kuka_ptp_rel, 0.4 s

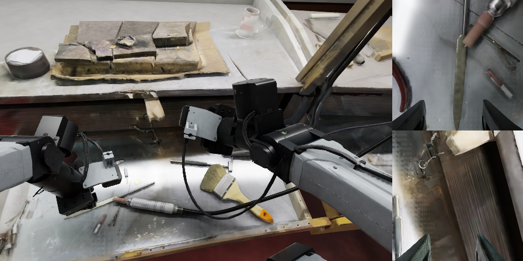R joints 12 69 42 -14 -12 -62, 336 -121 204, 67 36 -65, 74 -31 59, 39. L joints -9 93 48 -42 7 63, 259 167 68, 4 -12 -99, -95 -30 -1, 47. Camera 46 -5 615, 55 -20 -81, -21 -97 10

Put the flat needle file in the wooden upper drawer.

R: PTP_REL {A1 4.42, A2 7.39, A3 -6.53, A4 19.26, A5 0.33, A6 -11.40}
R: GRIP(30.0)
L: PTP_REL {A1 0.11, A2 0.64, A3 -0.11, A4 0.48, A5 0.54, A6 1.09}
L: GRIP(46.6)
